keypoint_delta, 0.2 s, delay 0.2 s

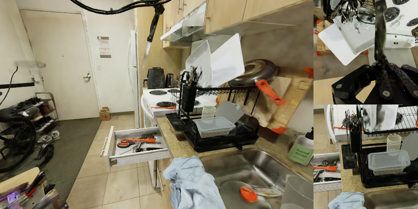R 10 -165 501, 60 58 55, -58 -15 80, 5. Camera 432, 0 35 93, 100 -1 0

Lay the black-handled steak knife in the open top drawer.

R493611577449558466455562459
